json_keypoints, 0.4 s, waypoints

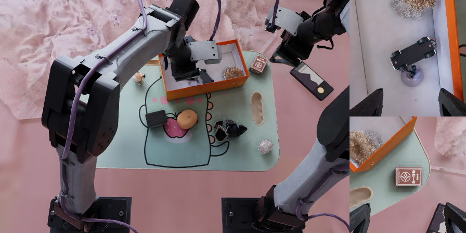R 427 -277 137, 21 28 -94, 88 -47 6, 73. L 392 -45 79, 5 -39 -92, -99 -10 -1, 54. Camera 48 4 714, 30 0 -95, 1 -100 0
{"right": {"points": [401.9, -310.6, 248.9, 386.4, -255.4, 133.7, 468.6, -299.1, 139.4]}, "left": {"points": [386.2, 1.7, 189.0, 355.4, -49.2, 78.4, 429.2, -41.5, 79.2]}}

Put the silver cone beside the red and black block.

{"right": {"points": [402.6, -310.8, 246.1, 386.0, -255.3, 131.0, 468.9, -299.3, 136.2]}, "left": {"points": [386.6, 1.2, 145.5, 355.2, -50.0, 35.1, 429.4, -42.2, 35.6]}}
